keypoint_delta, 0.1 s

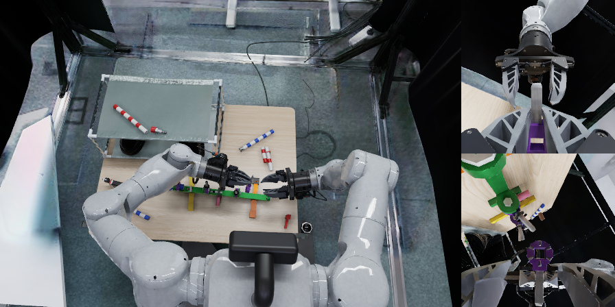R 121 1153 358, -97 22 -8, -4 -50 -87, 51. L 62 1134 366, 95 25 -20, -5 -50 -87, 9. Camera 1304, 0 92 38, 100 0 0

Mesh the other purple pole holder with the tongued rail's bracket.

R500500500501502503501498495 L503502502501505511499495495
